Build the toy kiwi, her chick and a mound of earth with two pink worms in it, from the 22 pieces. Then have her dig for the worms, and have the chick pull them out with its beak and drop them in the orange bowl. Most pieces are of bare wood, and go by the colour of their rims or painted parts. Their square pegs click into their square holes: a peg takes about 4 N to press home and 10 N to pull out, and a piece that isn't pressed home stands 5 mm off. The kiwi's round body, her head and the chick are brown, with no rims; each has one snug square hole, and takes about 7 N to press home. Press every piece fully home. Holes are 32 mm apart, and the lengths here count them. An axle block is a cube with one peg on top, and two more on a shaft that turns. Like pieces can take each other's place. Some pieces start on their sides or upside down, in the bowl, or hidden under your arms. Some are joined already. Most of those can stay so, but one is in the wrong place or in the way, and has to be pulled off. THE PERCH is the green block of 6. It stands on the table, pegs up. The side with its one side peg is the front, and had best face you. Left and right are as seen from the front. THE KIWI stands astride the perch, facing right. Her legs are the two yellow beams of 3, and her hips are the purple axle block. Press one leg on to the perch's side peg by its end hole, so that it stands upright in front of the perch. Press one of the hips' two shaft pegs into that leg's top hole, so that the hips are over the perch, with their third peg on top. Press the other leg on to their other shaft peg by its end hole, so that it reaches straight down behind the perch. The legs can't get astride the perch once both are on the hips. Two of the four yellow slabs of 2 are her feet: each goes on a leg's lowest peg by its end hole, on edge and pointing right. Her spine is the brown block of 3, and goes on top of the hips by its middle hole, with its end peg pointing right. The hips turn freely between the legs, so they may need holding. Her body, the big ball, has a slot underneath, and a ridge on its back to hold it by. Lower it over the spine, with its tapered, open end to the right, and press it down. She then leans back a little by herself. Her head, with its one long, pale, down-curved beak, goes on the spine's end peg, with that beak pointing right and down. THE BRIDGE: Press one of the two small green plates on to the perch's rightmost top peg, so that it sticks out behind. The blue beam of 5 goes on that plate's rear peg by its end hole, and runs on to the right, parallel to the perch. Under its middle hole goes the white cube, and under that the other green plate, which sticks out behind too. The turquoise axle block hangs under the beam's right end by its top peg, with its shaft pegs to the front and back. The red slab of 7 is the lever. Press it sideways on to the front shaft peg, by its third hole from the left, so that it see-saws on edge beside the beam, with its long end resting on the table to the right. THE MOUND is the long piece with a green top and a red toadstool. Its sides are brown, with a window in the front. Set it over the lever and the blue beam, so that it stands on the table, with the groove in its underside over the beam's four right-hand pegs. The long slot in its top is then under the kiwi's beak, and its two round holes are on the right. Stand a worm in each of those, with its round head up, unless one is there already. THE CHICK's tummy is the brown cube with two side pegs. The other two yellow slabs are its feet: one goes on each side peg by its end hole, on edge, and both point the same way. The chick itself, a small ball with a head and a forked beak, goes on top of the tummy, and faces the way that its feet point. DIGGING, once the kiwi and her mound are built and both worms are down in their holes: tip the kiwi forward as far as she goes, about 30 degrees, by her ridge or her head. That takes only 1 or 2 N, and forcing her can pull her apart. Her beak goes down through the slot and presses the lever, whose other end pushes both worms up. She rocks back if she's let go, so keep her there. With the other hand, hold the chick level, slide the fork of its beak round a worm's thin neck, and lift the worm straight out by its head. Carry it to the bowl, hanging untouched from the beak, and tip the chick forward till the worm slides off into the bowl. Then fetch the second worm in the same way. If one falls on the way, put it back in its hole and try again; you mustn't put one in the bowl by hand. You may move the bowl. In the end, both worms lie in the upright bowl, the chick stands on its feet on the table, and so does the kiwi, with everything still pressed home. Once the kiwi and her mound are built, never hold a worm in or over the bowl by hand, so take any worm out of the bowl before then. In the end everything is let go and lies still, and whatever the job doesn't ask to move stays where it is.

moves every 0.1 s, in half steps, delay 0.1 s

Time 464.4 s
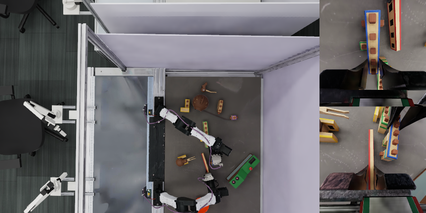C588 R573996149484550585594481529015 L583993184503587451400498492031

R520490500494498490490
R518490500494498490490
R518490500494498490490
R518490500494496490490
R518490498494498490490
R518490500494498490490
R518490500494498490490
R518490500494498490490
R518490500494498490490
R518490500494498490490
R518490500494498490490
R518490500496498490490
R518488500496498490490
R516488500498498492490
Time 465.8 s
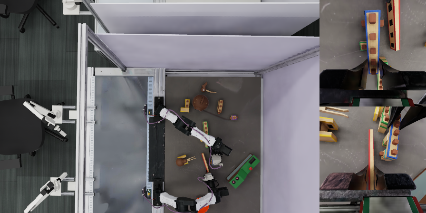C588 R574996149485552584593480529015 L583993184503587451400498492031

R512492498498498492490
R512492500498498494490
R510492500
R508492500
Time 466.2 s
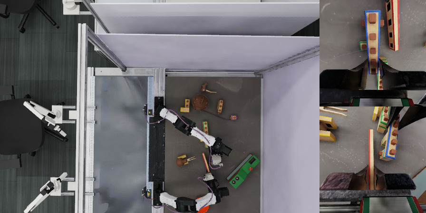C588 R574995149485552584593479529015 L583993184503587451400498492031

R508494500
R506496498
R504496500
R504502504502498498490
R504506508504498500490
R502508508
R502506508
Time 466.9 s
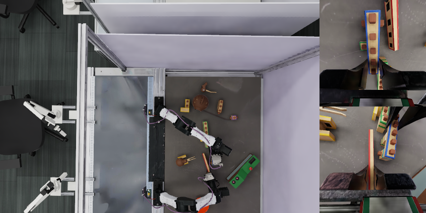C588 R575996149485552584593479530015 L583993184503587451400498492031

R504500508
R510496506
R516498506
R516496506
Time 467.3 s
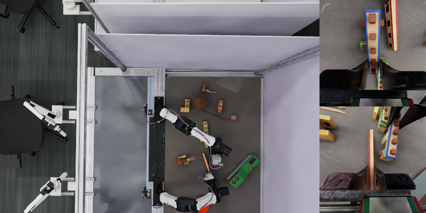C588 R575997149485552584593479530015 L583993184503587451400498492031

R516496506
R512494506
R512492506
R512492506
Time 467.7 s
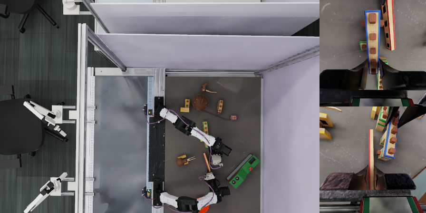C588 R577997149485552584593479530015 L583993184503587451400498492031

R508492506
R504492506
R500494504
R500494504
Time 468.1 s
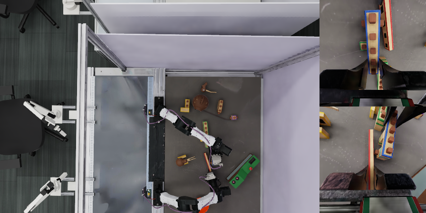C588 R578997149485552584593478530015 L583993184503587451400498492031

R500494504
R500494504
R500494504
R500494504
R500494504
R498494504
R498494504
R498494504
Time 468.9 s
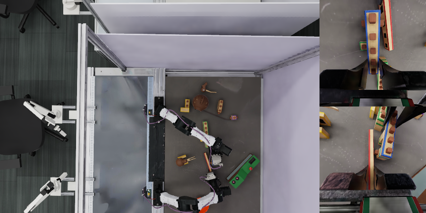C588 R578997149485552584593478530015 L583993184503587451400498492031

R498494504
R498494504
R500496504
R500496502
hold
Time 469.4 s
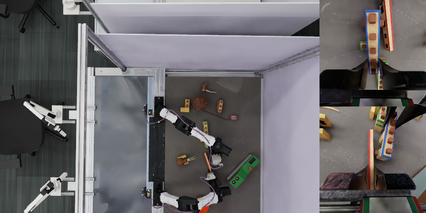C588 R578996150485551584593478530015 L583993184503587451400498492031

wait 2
R502498502
R504498502502500500490
R504498504
R502496506
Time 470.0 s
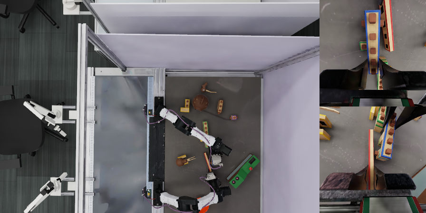C588 R578996150485551585593478530015 L583993184503587451400498492031

R502496506
R502494508
R502492508
R504490508
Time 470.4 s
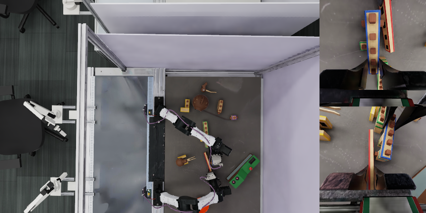C588 R578996151484550585593478530015 L583993184503587451400498492031

R504490508
R504488506
R506486506
R506484506
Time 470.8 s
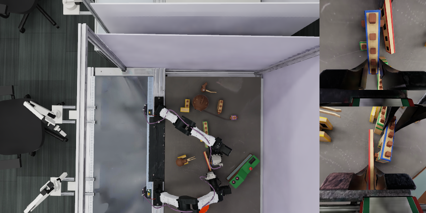C588 R578995151483550585592478531015 L583993184503587451400498492031

R506486506
R508486504
R508486504
R508486502
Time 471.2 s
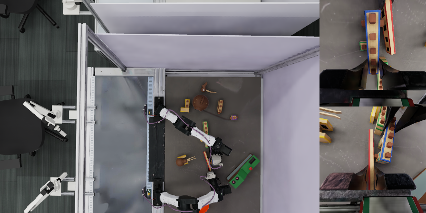C588 R577995152483550585593479531015 L583993184503587451400498492031

R508486502
R508486502
R508486502
R508486502
R508488502
R508488502
R508488502
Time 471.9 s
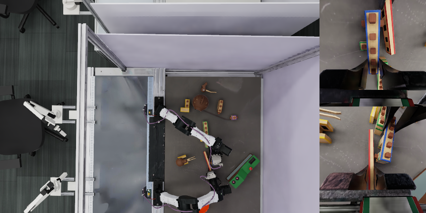C588 R577995152483550585593480531015 L583993184503587451400498492031

R508488502
R510488502
R510488500
R508488500
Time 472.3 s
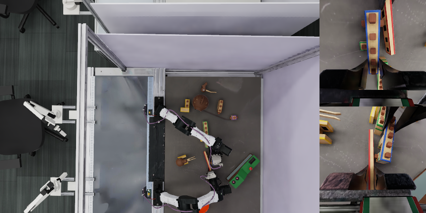C588 R577995152483550585593481530015 L583993184503587451400498492031

R510488500502500494490
R508488500502500494490
R510488500502500494490
R510488500502500494490
R510488500502500494490
R510490500502500494490
R510490500502500494490
R510490500502500494490
R510490500502500494490
R510490500502500494490
R510490500502500494490
R510490500502500494490
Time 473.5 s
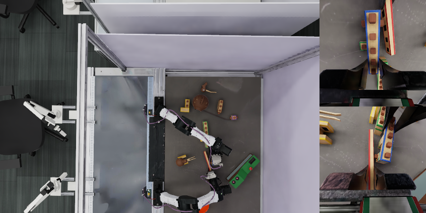C588 R577995152483550585593481530015 L583993184503587451400498492031

R508492500502500494490
R508492500502500494490
R508494500502500494490
R508494500502500494490
R494494498500500496490 L506500502500498498490
R482494496500502500490 L510498504
R472494495498502502490 L514498504500496496490
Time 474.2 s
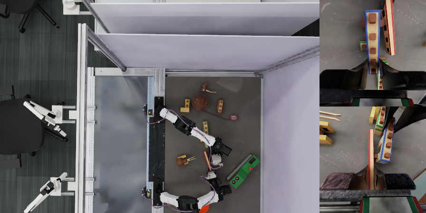C588 R577995152483550585593481530015 L583993184503587451400498491031

R472496495 L514498504
R478504490498500500490 L506500502500498498490
R480516488498498500490 L500500502500500500490
R480524486498498500490 L498502500
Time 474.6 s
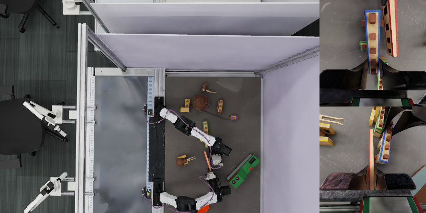C588 R577992152485550585593478530015 L583993184503587451400498491031

R482526482
R484528480
R484528482
R488526482
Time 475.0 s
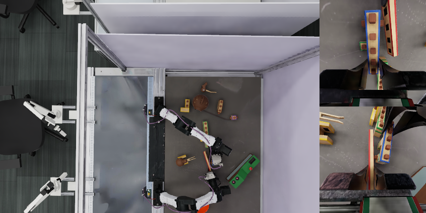C588 R577992152485550585592476531015 L583993184503587451400499491031

R492526484
R490526484498500506490
R490526484498500506490
R490526484498500506490
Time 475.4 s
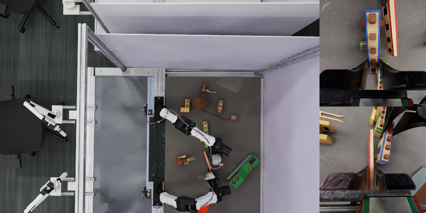C588 R577992152485550585592475531015 L583993184503587451400499491031

R490526484498502508490
R490528486496502508490
R490526486496502508490
R490526486496502508490
R490526486496502508490
R490528486496502508490
R490528486496502508490
R490526486496502508490
R490528486496502508490
R490526486498502508490
R490526486498502508490
R490526486496502508490
R490528486496502508490
R490526486496502508490
R490526486496502508490
R490526486498502508490
R490528486496502508490
R490528486496502508490
R490528486496502508490
R490526486496502508490
R490526486496502508490
R490526486498502508490
R490526486498502508490
R490526486498502508490
R490526488498500506490
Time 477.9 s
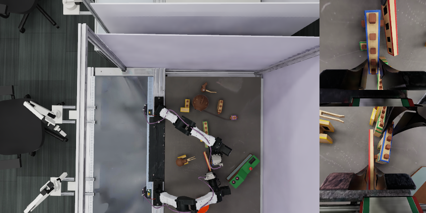C588 R577992152485550585592475531015 L583993184503587451400499491031

R490526488496500506490
R488526490496500508490
R488526492496500508490
R488526490496500508490
R488526492496500508490
R488526492496500508490
R488526492496500508490
R488526492496500508490
R488526492496500506490
R488524492498500506490
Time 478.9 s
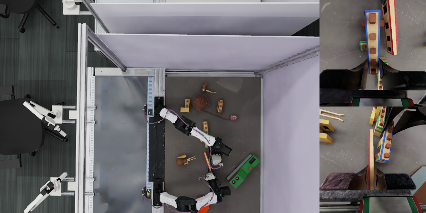C588 R577993151485550585592476531015 L583993184503587451400499491031

R490518492
R490514494
R490512496
R490512498
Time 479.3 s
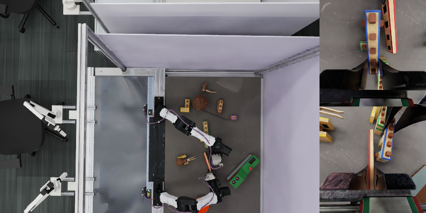C588 R577994150485550585592476530015 L583993184503587451400499491031

R490512498
R490512498
R490512498
R490512498
R490510498
R490510498
R490510498
R490510498
R490510498
R490508498
R490508498
R492508498
R494506498
R494506498
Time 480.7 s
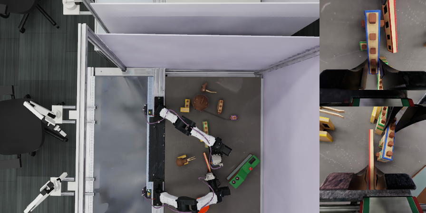C588 R576995150484550585592477531015 L583993184503587451400499491031

R494506498
R494506498
R494506498
R494506498
R494504498
R496502500
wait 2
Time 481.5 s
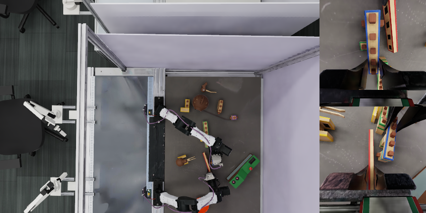C588 R576996150484550585593478531015 L583993184503587451400499491031

hold
R498502498
R498504498
R498504498
R498504498
R504504498
R508504498
R512502500
R516498500
R520492500
R522486500
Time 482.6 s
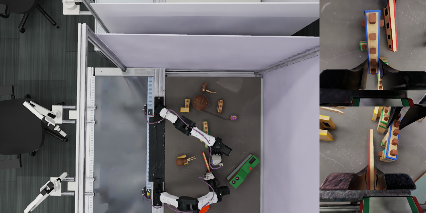C588 R575998150483550585593480531015 L583993184503587451400499491031

R522484500
R518484500
R516486500
R514486498
